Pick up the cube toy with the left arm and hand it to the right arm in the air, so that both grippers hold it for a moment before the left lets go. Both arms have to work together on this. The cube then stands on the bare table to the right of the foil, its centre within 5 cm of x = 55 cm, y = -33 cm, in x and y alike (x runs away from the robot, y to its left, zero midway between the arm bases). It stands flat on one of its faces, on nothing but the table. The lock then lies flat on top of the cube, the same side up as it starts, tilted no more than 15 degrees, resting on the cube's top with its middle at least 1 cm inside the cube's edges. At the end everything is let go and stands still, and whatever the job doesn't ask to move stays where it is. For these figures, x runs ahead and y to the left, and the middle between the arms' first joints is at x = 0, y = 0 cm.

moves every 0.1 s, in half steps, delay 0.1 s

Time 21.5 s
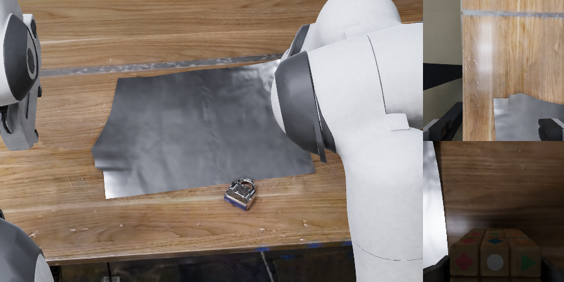C556 R572760432500600499600500509056e548629352 L434702395504600501491499600077e450608284

R511516509 L491504487497502508500
R511516509 L491504487497502508500
R511516509 L493504489499500506500
R511516507 L495502491
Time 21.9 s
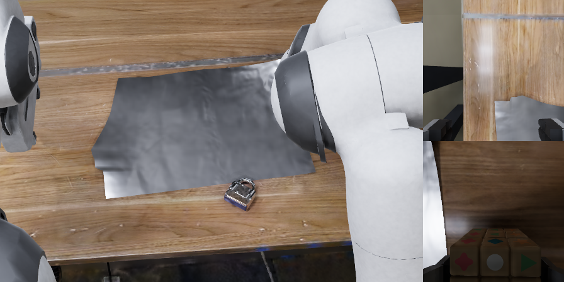C556 R573761433500600500600500509056e548630353 L433702394501600500491500600077e451608283

R507512507 L498500496
R504506504
hold
R496498502
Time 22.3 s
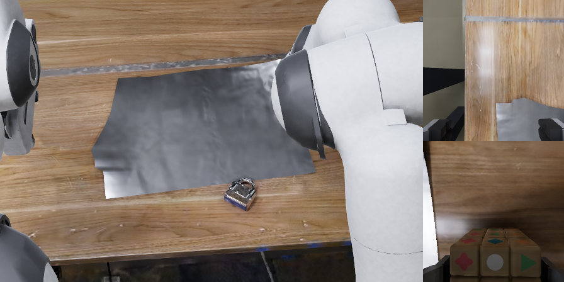C556 R574763434500600500600500509056e548631354 L433702393500600500491500600077e451608282

R498496500
hold
R500498498
R500498498
R500498498
R500498498
R500498498
R500498498
R500498498
R500498498
R500498498
R500498498
R500498498
R500498498
R500506498
R500514498
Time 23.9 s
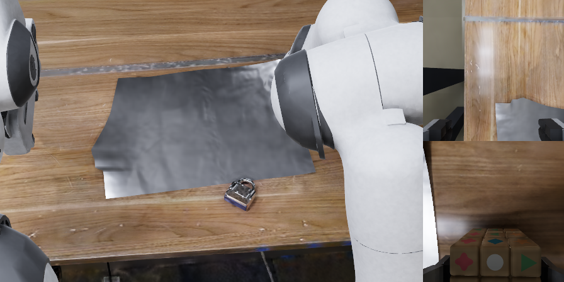C556 R574763434500600500600500509056e548631355 L433702393500600501491499600077e451608282

R500520498
R500524498
R500528498
R500532498
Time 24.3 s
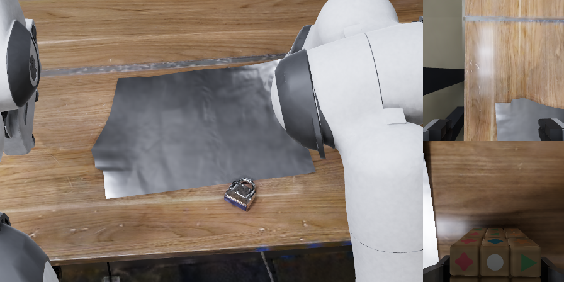C556 R574764434500600500600500508056e548632355 L433703393500600500491500600077e451608283

R500532500
R502526500
R502520502
R502518502
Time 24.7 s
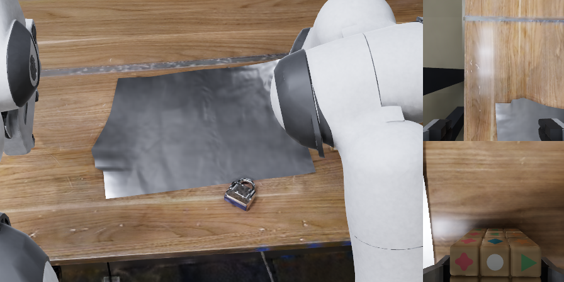C556 R573766433500600500600500508056e548632356 L433703393500600500491500600077e451608283

R502518502
R502518502
R502518502
R502518502
R502518502
R502518502498498500523
R502518502498498500523
R502518502498498500522
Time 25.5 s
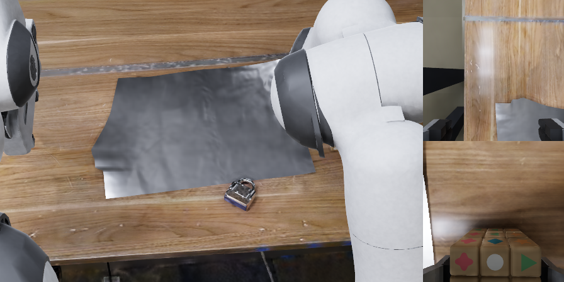C556 R573766433500600500600500508073e548633356 L433703393500600500491500600077e451608283

R502514504
R499510506
R499504508
R497500506
